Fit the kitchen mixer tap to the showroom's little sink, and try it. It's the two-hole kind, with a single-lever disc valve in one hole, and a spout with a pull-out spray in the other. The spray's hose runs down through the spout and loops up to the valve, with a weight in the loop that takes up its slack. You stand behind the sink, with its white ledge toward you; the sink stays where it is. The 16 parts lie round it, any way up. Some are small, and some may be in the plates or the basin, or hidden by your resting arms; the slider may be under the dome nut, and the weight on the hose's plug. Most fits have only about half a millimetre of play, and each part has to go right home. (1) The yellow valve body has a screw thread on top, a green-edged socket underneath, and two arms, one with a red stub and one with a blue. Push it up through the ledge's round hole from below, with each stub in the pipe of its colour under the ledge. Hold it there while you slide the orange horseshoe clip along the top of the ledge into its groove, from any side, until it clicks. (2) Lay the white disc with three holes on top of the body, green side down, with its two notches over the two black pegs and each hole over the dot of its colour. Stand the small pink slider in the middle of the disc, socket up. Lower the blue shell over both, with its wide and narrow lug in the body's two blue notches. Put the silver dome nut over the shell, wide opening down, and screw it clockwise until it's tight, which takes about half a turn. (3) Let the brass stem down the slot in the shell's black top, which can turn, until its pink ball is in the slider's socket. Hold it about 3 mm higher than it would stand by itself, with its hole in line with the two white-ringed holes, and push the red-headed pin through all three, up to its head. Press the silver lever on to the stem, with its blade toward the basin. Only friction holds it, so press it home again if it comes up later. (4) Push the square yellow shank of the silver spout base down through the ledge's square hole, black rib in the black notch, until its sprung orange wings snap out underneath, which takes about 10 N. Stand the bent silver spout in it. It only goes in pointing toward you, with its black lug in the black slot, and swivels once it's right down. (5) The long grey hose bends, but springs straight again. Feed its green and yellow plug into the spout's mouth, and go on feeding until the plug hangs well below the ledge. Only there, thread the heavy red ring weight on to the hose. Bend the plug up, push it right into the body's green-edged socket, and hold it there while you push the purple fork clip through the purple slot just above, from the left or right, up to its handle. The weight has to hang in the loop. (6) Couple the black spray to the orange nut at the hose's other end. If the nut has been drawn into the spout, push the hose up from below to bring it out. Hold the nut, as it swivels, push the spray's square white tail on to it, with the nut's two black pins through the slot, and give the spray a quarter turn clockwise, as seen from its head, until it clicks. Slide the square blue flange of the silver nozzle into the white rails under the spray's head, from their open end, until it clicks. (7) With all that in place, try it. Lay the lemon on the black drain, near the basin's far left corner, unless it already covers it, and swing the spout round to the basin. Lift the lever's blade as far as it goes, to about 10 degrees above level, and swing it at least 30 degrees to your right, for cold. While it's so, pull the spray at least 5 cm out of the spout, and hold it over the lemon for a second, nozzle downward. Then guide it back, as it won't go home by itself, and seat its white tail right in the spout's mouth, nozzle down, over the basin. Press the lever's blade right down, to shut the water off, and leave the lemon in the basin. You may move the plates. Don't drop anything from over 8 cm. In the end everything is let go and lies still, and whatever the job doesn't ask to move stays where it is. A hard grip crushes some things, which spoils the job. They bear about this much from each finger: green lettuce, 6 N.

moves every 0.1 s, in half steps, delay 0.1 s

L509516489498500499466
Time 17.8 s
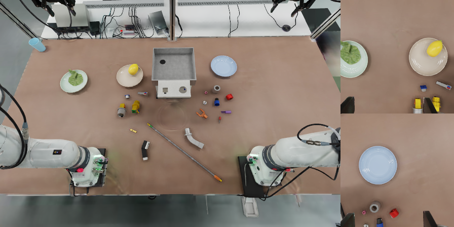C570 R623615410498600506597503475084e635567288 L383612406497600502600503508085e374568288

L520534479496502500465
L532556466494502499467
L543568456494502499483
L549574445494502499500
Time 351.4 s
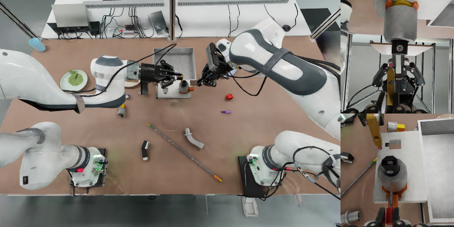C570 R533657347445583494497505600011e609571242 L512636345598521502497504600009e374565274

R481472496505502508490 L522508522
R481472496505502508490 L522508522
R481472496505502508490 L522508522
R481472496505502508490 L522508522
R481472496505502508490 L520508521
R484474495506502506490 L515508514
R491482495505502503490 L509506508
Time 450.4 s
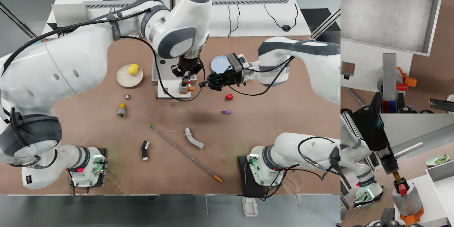C570 R535654344404526486495532595000e621565260 L517644347501600503598499519022e414577280

L490498501
L490498501
L490496501
L490496501
L490496501
L490496501
L490496501
L491496499
L494498499
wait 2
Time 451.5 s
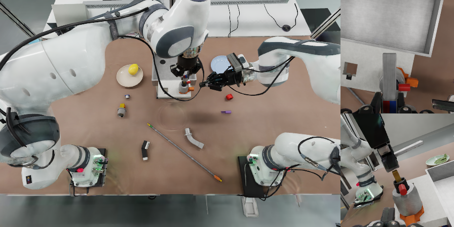C570 R535654344404526486495532595000e621565260 L516643347501600503598499519022e413577279

hold
L500504500
L500504500
hold
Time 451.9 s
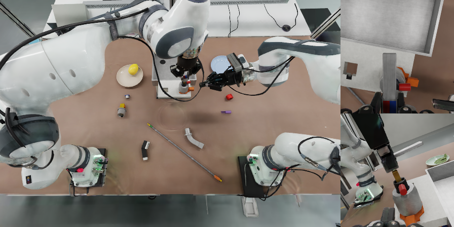C570 R535654344404526486495532595000e621565260 L516644346501600503598499519022e413576279

hold
hold
hold
hold
L501502503
L501504503
L501504503
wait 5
L502502501
hold
hold
hold
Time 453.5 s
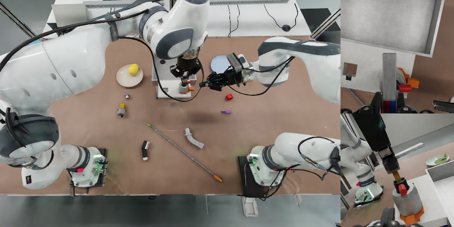C570 R535654344404526486495532595000e621565260 L516645347501600503598499519022e413576279

hold
hold
L504500500
L504500500
L504500500
L504500500
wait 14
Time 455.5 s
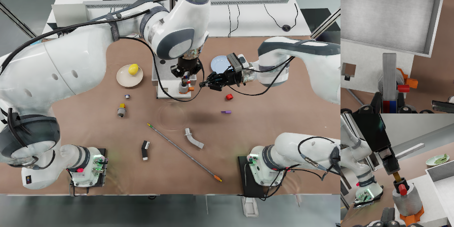C570 R535654344404526486495532595000e621565260 L517645347501600504598498519022e413577279

hold
hold
hold
hold
hold
hold
L497500501
L496500500
hold
hold
hold
hold
hold
hold
hold
hold
hold
hold
hold
L499500497
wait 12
L499502497
L499504497
L499504497
L498504499
L498504499
L498504499
L498504499
L498504499
L498504499
L498504499
hold
L504496500
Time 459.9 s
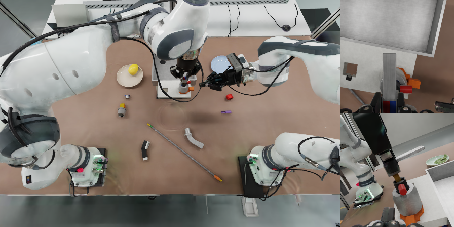C570 R535654344404526486495532595000e621565260 L516646346500600503598500519022e413577279

L504494500
L504492500
L504492500
L504492500
L504492500
L504492500
L504494500
L503494502
L503496502
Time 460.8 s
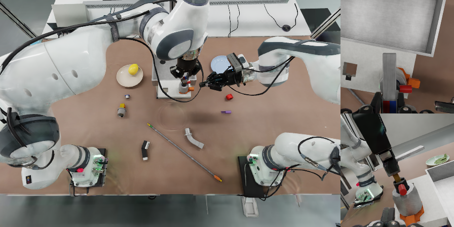C570 R535654344404526486495532595000e621565260 L516645346500600503598499519022e413577279

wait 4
L503502502
L503504502
L502506501
L502506501
L502506501
L502504501
L502504501
L502504501
L502504501
L502504501
L502504501
L502504501
L502504501
L502504501
L502504501
L502504501
L502504501
hold
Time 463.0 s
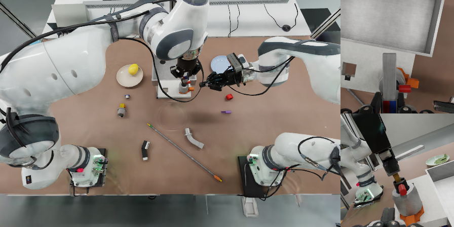C570 R535654344404526486495532595000e621565260 L516645346501600503598498519022e413576279

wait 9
L501500503
L501502503
L501504503
L499508502
L499510502
L499512502
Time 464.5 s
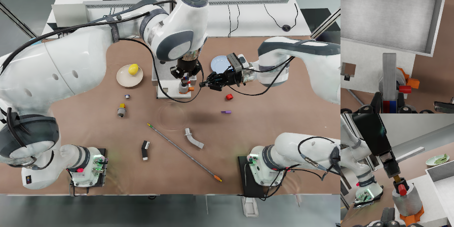C570 R535654344404526486495532595000e621565260 L516646346501600503598499519022e413577279

L499512502
L499514502
L499516502
L499518502
L497520501
L497524501
L497526501
L497524501
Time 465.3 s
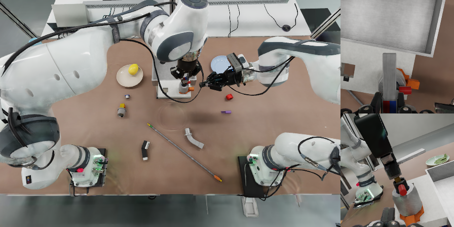C570 R535654344404526486495532595000e621565260 L516647346501600503598499519022e413577279

L498524499
L497526498
L497530498
L497532498
L497532498
L497534498
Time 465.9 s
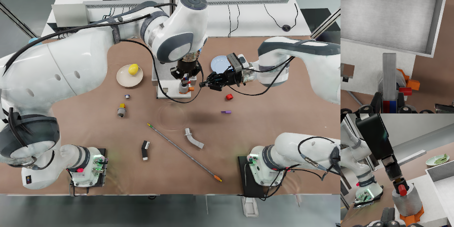C570 R535654344404526486495532595000e621565260 L516648347501600503598499519022e413577279

L497536498
L495538497
L495540497
L495542497
L495540497
L495540497
L495540497
L495540497
L495540497
L495540497
L495540497
L495540497
L493542496
L493546496
L490550497
L490554497
L489556496
L489560496
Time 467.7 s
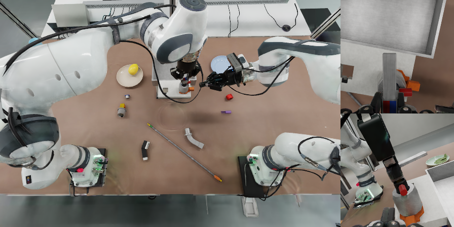C570 R535654344404526486495532595000e621565260 L516648347501600504598498519022e413576279

L487564495
L486568496
L484570495
L484574495
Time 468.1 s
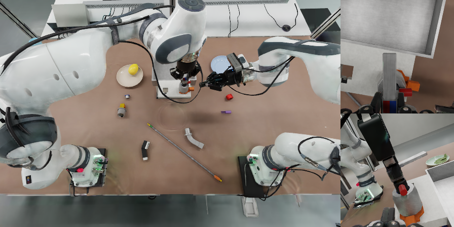C570 R535654344404526486495532595000e621565260 L516648347502600504598497519022e412576279

L484578495
L481582496
L481580496
L481580496
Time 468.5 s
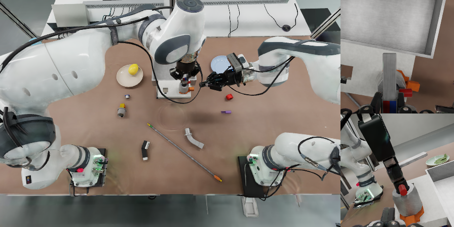C570 R535654344404526486495532595000e621565260 L516649347503600504598496519022e411576279

L483578494499502506490
L483578494499502506490
L483578494499502506490
L483578494499502506490
L483578494499502506490
L483578494499502506490
L481580496499502506490
L481584496499502506490
L481588496499502506490
L480592495499502506490
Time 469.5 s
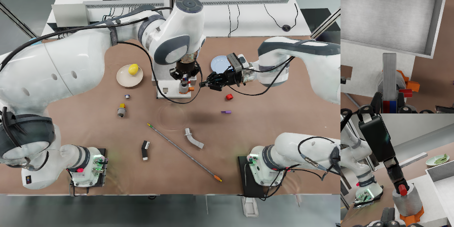C570 R535654344404526486495532595000e621565260 L516649347504600504598496519022e411575279

L479594497499502506490
L479598497498502508490
L479602497498500508490
L478604498498500508490
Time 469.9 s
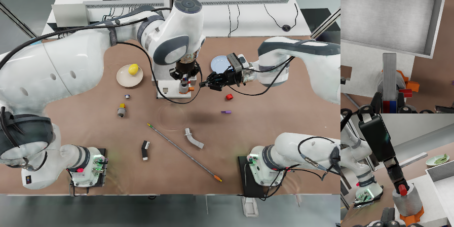C570 R535654344404526486495532595000e621565260 L516649347504600504598495519022e411575279

L479604497498500508490
L479604497498500508490
L479604497499500509490
L479604497498500511490
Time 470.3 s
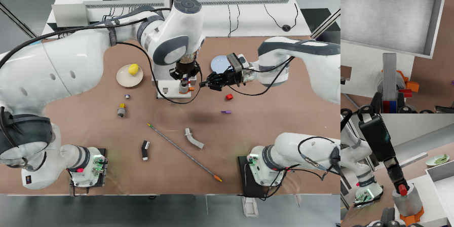C570 R535654344404526486495532595000e621565260 L516649347505600505598495519022e410575278

L477604496498500511490
L477604496498500511490
L477604496498500511490
L477604496498500511490
L480586498498500511490
L483568497498500511490
L488552497498500511490
L489536498498500511490
L492526498498500511490
L494516499498500511490
L496508500499500509490
L496500500498500508490
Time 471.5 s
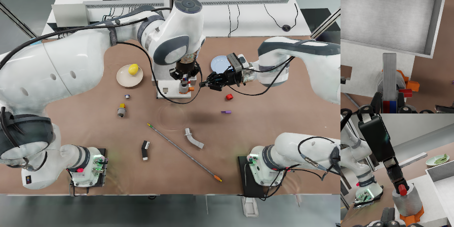C570 R535654344404526486495532595000e621565260 L516649347504600504598495519022e411575279

L496500500499500506490
L496500500499500506490
L495502501
L495502501
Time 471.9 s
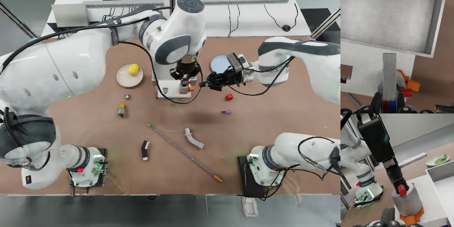C570 R535654344404526486495532595000e621565260 L516649347503600504598497519022e412576279

L495502501
L495502501
L495502501
L495502501
L495502501
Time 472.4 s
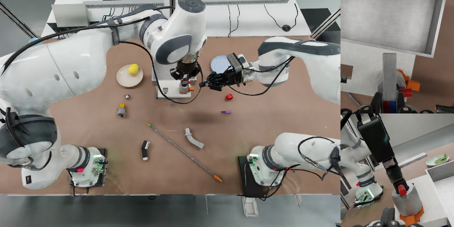C570 R535654344404526486495532595000e621565260 L516649347502600504598498519022e412576279

L495502501
L495500501
L495500501
L496500502
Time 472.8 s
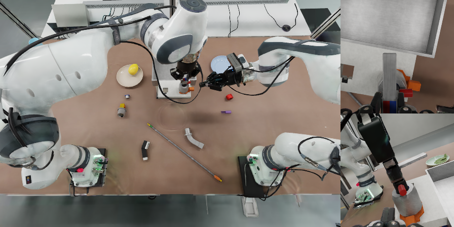C570 R535654344404526486495532595000e621565260 L516649347501600503598499519022e413576279

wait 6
L497500501500500500522
L497500501500500500522
L497500501500500500522
L499500502500500500514
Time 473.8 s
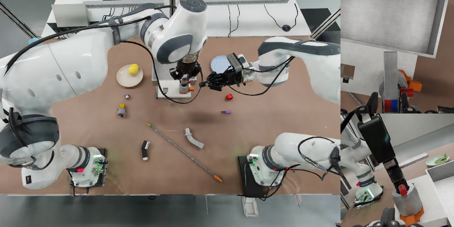C570 R535654344404526486495532595000e621565260 L516649347500600503598499519030e413577279

hold
hold
hold
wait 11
R500500500500500500540 L501478498501502498528
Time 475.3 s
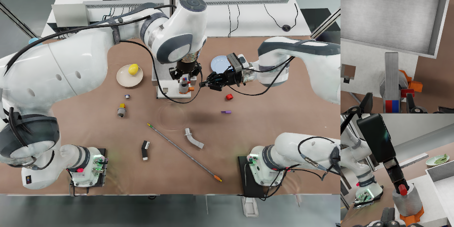C570 R535654344404526486495532595000e621565260 L516649347500600503598499519044e413577279

R500500500500500500540 L499458497501502498528
R500500500500500500540 L482436487491510492527
R500500500500500500539 L459424475480516486515
R500500500500500500527 L456440472479514488500
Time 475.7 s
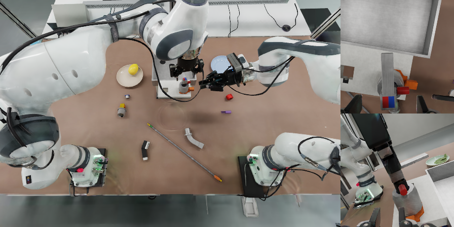C570 R535654344404526486495532595030e621565260 L516644347503600503599497516071e412576279

R500500500500500500515 L447458464474516482500
L445482451469520474500
L442500442466524468500
L439506442465524461500
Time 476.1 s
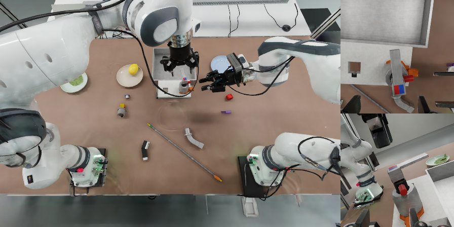C570 R535654344404526486495532595052e621565260 L512637346512599492599489507072e405573280

L438506449468520455500
L437504450472516453500
L433506460477512449500
L432508466481508446500
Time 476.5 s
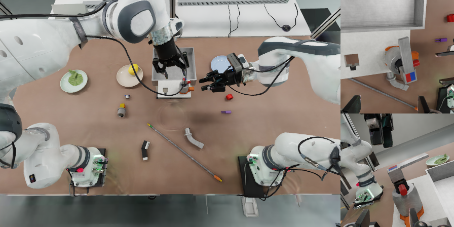C570 R535654344404526486495532595052e621565260 L505638343530592476595469499072e394569279

L423516477486500445500
L415524486492494444500
L409532492498488450500
L405538495503484455500
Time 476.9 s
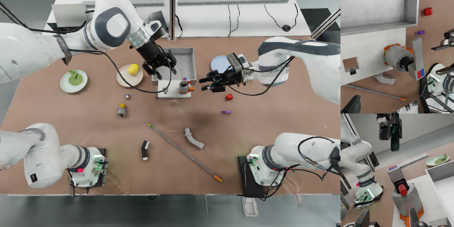C570 R535654344404526486495532595052e621565260 L496640346553580472583445499072e382566276

L414538492504484463500
L418540488504482470500
L420544489505482475500
L419548491508480479500
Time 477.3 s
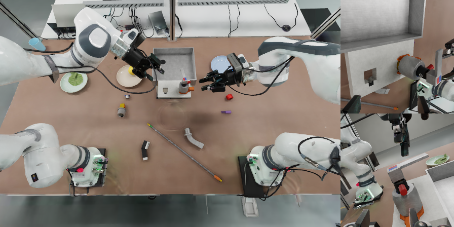C570 R535654344404526486495532595052e621565260 L484647351568571480573431502072e371565272

L437536485505484484500
R501508491502502497500 L436538483505484487500e443502463
R501518482502504492500 L435540484506484490500e445504463
R504528474503506488500 L427548486508482491500
